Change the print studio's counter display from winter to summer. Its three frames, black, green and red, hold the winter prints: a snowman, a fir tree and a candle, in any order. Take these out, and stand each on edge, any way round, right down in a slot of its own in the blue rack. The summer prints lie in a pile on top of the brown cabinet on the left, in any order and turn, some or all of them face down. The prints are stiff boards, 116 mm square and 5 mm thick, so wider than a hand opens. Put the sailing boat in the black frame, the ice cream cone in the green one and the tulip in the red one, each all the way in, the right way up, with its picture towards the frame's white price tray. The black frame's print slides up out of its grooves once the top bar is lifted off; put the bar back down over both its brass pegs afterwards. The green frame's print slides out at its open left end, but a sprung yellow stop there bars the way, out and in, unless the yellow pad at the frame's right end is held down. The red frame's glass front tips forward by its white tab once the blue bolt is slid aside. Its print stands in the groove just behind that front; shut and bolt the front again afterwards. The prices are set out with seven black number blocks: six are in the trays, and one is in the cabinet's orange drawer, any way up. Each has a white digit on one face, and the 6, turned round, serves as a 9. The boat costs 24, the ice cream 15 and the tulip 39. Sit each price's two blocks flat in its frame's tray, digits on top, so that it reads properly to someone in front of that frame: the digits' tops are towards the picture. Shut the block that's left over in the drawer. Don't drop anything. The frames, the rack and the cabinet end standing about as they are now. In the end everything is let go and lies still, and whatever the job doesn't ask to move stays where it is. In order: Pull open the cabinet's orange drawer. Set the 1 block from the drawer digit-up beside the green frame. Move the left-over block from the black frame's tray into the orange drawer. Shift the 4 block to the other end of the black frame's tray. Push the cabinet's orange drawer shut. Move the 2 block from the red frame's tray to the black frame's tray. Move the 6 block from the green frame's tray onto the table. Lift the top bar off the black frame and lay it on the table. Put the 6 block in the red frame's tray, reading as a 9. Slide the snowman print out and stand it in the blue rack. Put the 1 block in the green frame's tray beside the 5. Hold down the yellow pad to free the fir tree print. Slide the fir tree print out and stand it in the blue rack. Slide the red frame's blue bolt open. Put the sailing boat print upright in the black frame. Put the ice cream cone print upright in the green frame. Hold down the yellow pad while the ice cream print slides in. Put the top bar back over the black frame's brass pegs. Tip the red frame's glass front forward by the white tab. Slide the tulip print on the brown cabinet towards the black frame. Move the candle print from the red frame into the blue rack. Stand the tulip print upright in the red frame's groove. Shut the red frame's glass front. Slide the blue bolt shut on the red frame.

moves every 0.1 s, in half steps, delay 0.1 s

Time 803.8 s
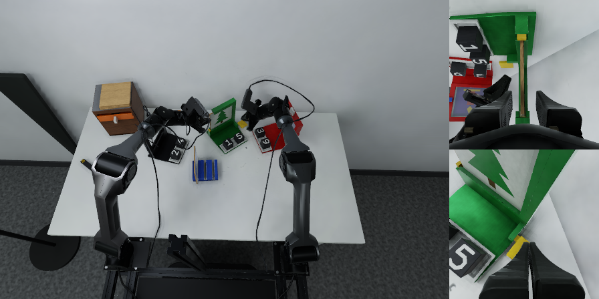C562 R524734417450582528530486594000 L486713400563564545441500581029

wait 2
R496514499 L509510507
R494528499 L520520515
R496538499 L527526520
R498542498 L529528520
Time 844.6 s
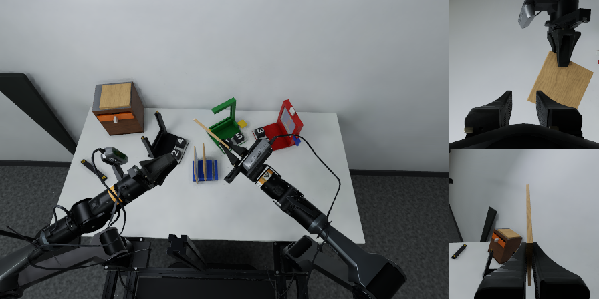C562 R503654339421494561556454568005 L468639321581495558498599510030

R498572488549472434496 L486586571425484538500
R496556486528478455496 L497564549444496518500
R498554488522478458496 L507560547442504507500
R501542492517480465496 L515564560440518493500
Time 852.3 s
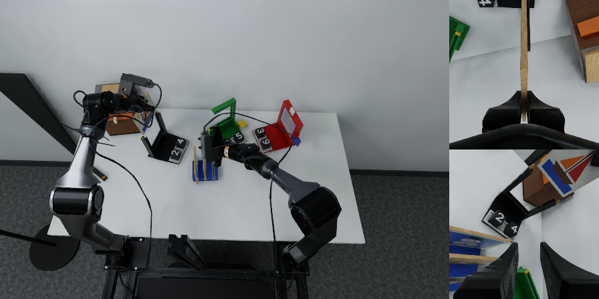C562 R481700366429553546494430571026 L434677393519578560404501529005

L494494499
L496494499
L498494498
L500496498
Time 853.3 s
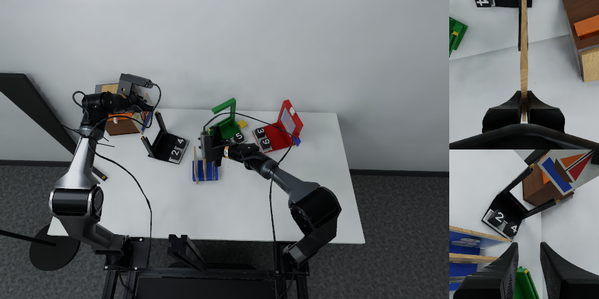C562 R481700366429553546494430571026 L433677392518577561404500528005

L515532506
L513532506
L505516505
L496502503500500500496
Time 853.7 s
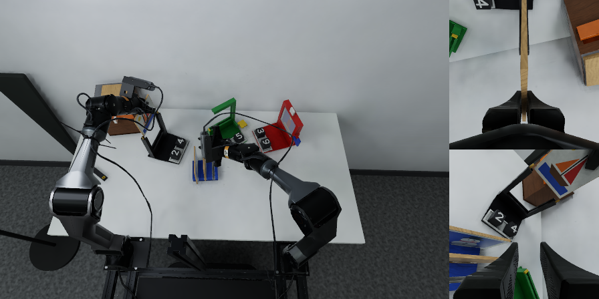C562 R481700366429553546494430571026 L434680393518577561404500528005

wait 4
L502508502
L502516502
L500520500
L502520498
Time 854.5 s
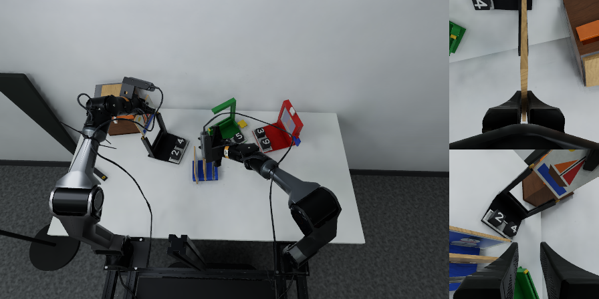C562 R481699366429553546494430571026 L433682393517577561404499528005

L495514497500498500496
L487510496
L496514499500498500496
L504520499498502500496
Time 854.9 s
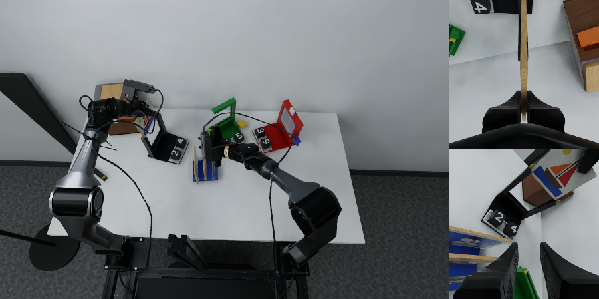C562 R481699366429553546494430571026 L433684393517577561404500527005

L502524502496502503496
L500522502497502505496
L503522504492502503496
L503524508490500503496
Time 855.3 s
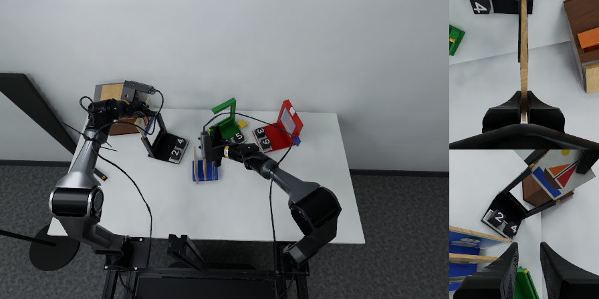C562 R481699366429553546494430571026 L433684393517577561404500527005

L503530510488500504496
L503532510486500504496
L503528510488500504496
L503526510488500504496
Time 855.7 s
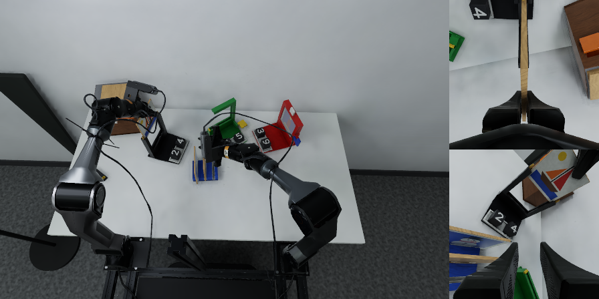C562 R481699366429553546494430571026 L434688394516581557404500528005

L505516505492500503496
L504508501496500503496
L504504499
L502504500
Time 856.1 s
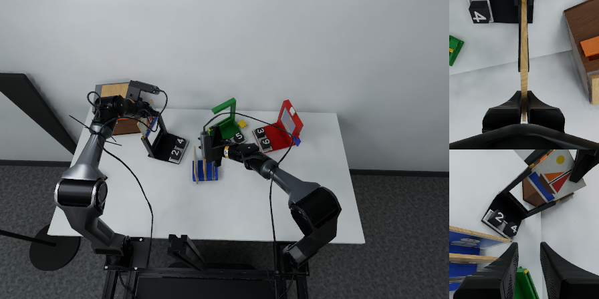C562 R481699366429553546494430571026 L434690395515582555404499528005

L502504500
L502504500
L502504500
hold
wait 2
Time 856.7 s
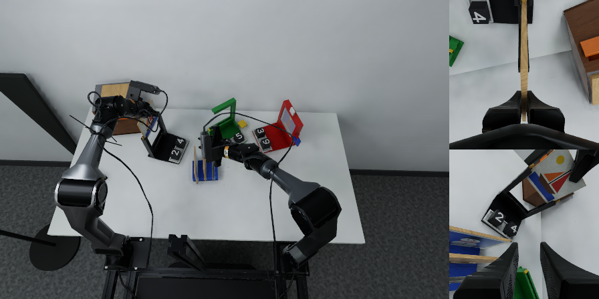C562 R481699366429553546494430571026 L434690395515582555404499528005

hold
hold
hold
hold
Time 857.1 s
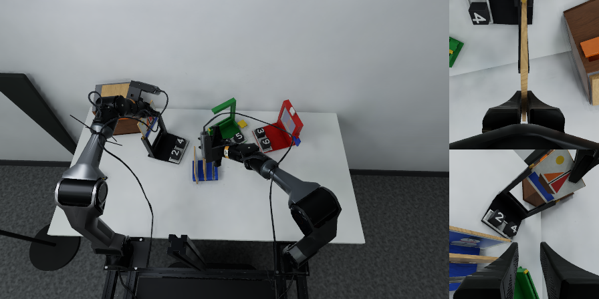C562 R481699366429553546494430571026 L434690395515583554404499528005

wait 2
L496520503
L490542503500498498496
L490558503
L490566503
L490566503
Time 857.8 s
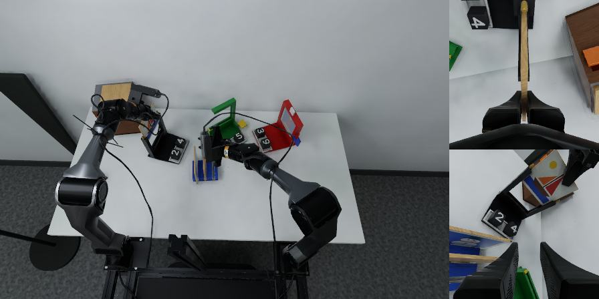C562 R481699366429553546494430571026 L434697395515583554404500527005

L490564503
L492562503502500498496
L492560503
L498550502
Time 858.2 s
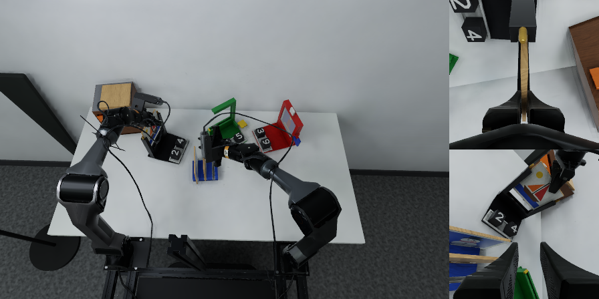C562 R481699366429553546494430571026 L434707395516583554404501527005

L504540501502502500496
L502532502
L502530500
L502520500
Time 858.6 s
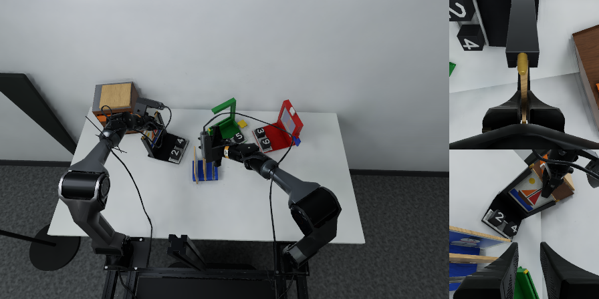C562 R481699366429553546494430571026 L434712395516583554404501528005

L502508502
hold
hold
L500504500
L500504500
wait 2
L500504500500500500522
L500504500500500500522
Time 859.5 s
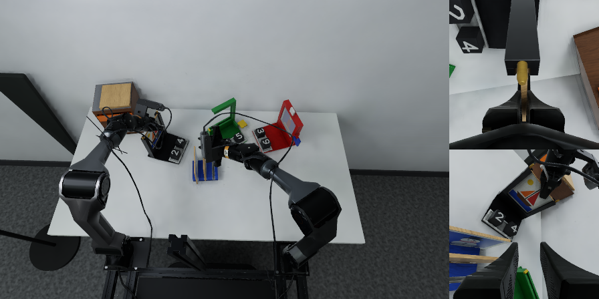C562 R481699366429553546494430571026 L434713395516582554404500528011

L500504500500500500514
L499502496
hold
hold
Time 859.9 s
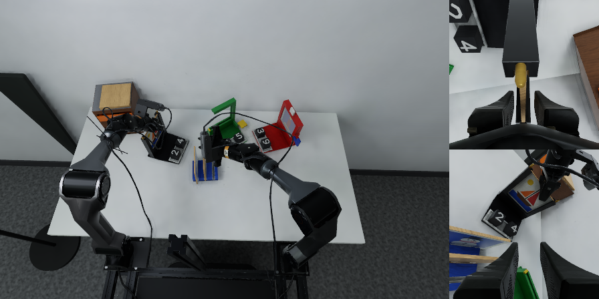C562 R481699366429553546494430571026 L434713396516582555404500528025

hold
L495480482
L491460469
L477436465500496498515
L461416469502492500515
L423408501502480500507
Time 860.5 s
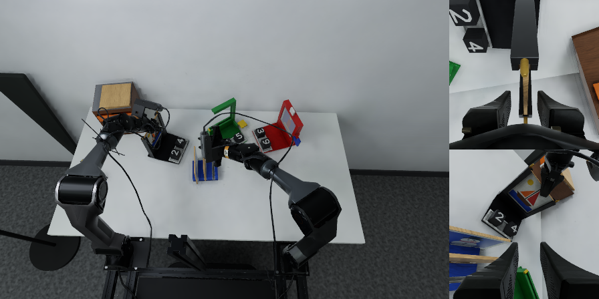C562 R481699366429553546494430571026 L432707391517583554404502528039

L392400534506472499500
L370402562510466497500
L364418575510462497500
L362438581509462495500
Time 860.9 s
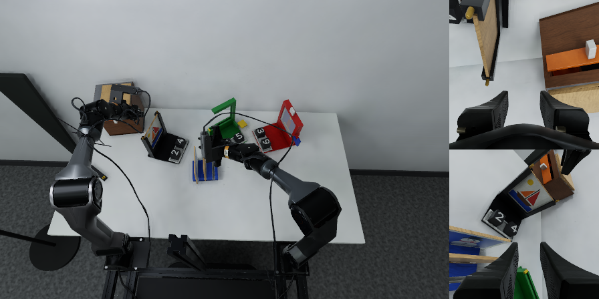C562 R481699366429553546494430571026 L416692398510580559401502514039

L363444585511462494500
L365456583515466492500
L368466580519466491500
L402500561515476494500
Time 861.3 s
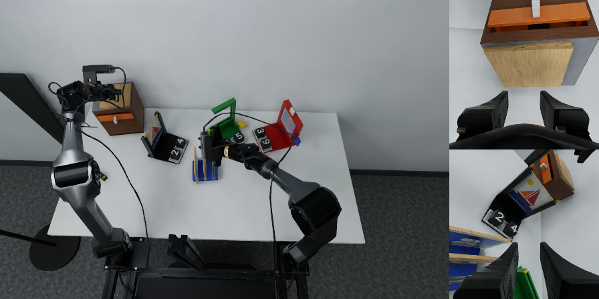C562 R481699366429553546494430571026 L393685413500575566400505494039

L434526544513482494500
L465540525510490497500
L482542515508494499500
L489526508
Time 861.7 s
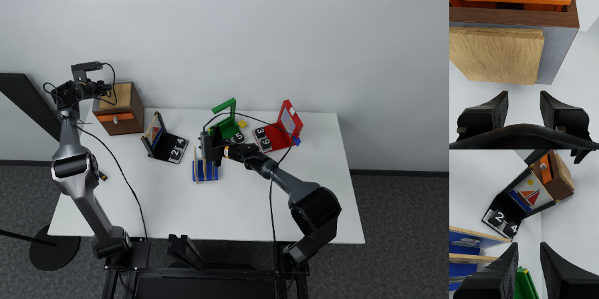C562 R481699366429553546494430571026 L383691420496572569402509484039

L493510505
L494496503
L494492503
L496492503
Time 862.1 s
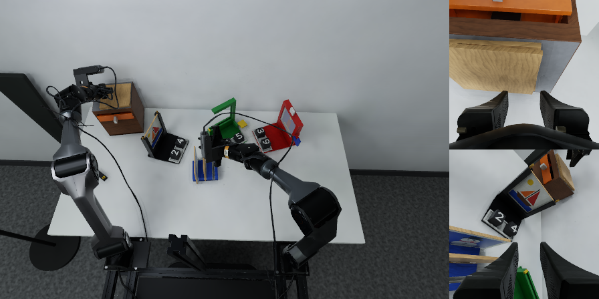C562 R481699366429553546494430571026 L382693420495572570402509484039

L494492503
L496492501
L496494501
L496494501
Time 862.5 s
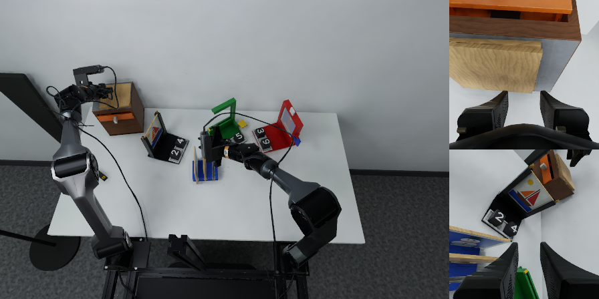C562 R481699366429553546494430571026 L382693420495571570402509484039

L498496500
L498496500
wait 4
L500510500500502500500
L500522498
L498532498500504500500
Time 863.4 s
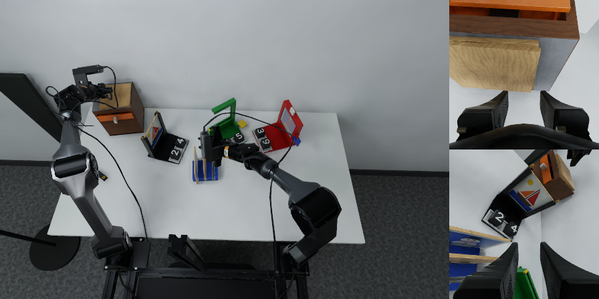C562 R481699366429553546494430571026 L382693420495570571402509484039

L499538496
L500528498
L500520498
L500512498
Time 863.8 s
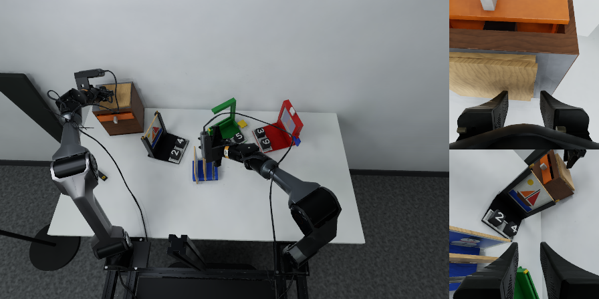C562 R481699366429553546494430571026 L381697420496570571401509486039

L500512498
L502512498
L500512498
L500510498
L500508498
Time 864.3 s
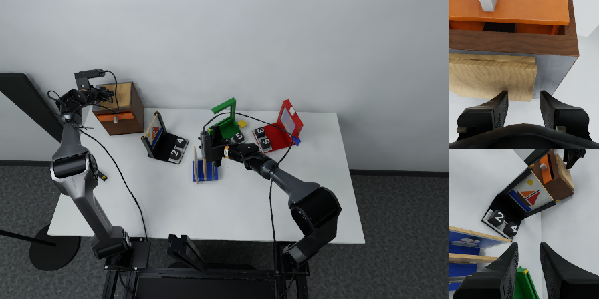C562 R481699366429553546494430571026 L381697420496570571401509486039

L512508500
L525506502
L535502505
L543498506
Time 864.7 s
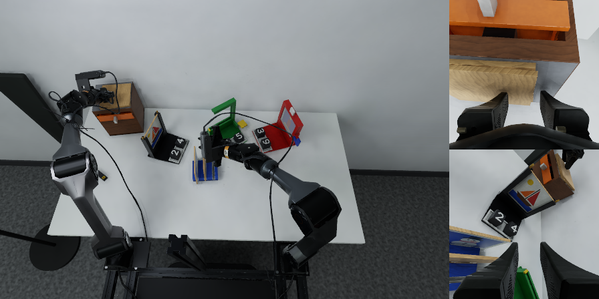C562 R481699366429553546494430571026 L382698420496570571402509485039

L549498505
L549498503
L549500501
L549498501
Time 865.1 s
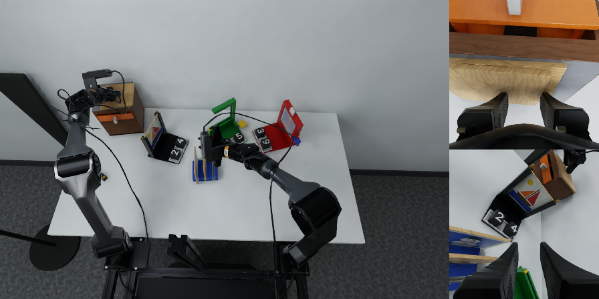C562 R481699366429553546494430571026 L388698421495570571402509485040

L545494501
L542490500
L532466495
L523444493500500498500
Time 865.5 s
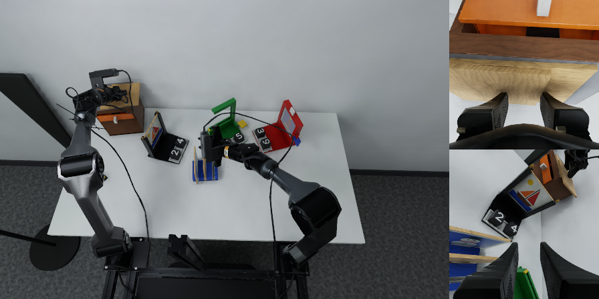C562 R481699366429553546494430571026 L393698422495571571402509485040

L526436474508482489484
L532434457519464479484
L538448442531452463492
L543464435542448453500
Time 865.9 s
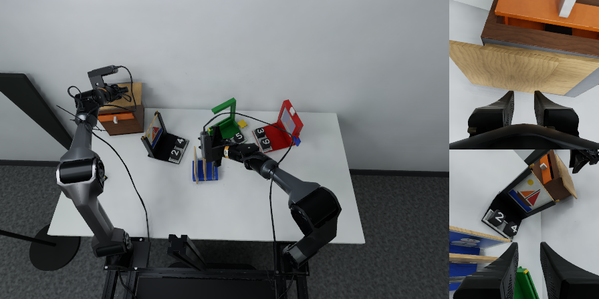C562 R481699366429553546494430571026 L397691417492568573405517473025

L543478439548454440500
L544484443551462434500
L546494453552472428500
L544500457549478424500
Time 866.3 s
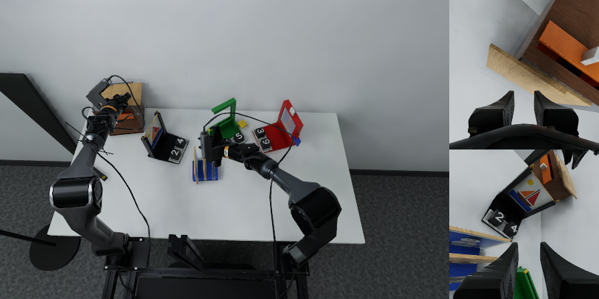C562 R481699366429553546494430571026 L402691405490553584426553457024

L545508463546488416500
L550514466544500415500
L553516476536512416500
L548516483530518419500
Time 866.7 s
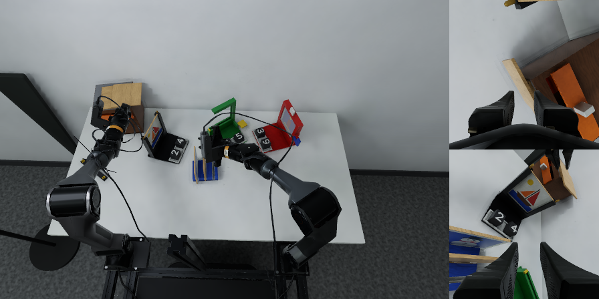C562 R481699366429553546494430571026 L407696398501534594464588469024

L539516504521520434500
L537518519515520451500
L527510534514514472500
L521500545514508486500
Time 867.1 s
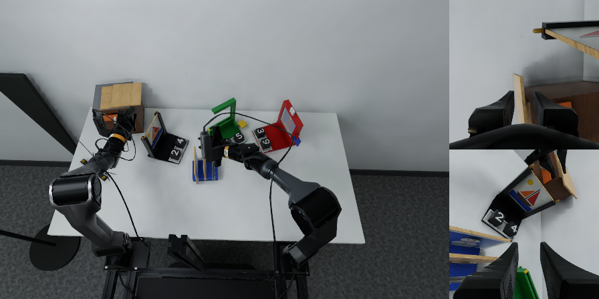C562 R481699366429553546494430571026 L412701399519518597498598482024

L514490536512504496500
L509488521508502499500
L509490509
L509492507
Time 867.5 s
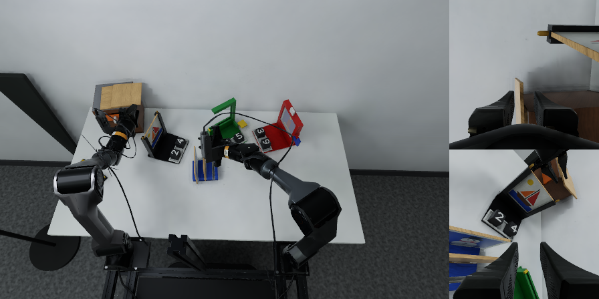C562 R481699366429553546494430571026 L413701402519514597501599485024

L509492507
L509492507
L507494505
L503496504
